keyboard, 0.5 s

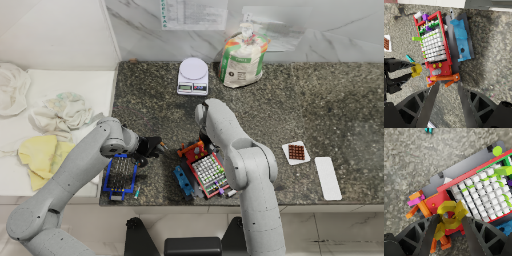R 87 1120 513, 1 100 0, 4 0 -100, 33. L -101 1024 434, 53 83 14, -81 55 -21, 30. Camera 1236, 2 88 47, 100 -2 0

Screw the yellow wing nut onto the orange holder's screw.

R> a31 f9 w8 q1 x12
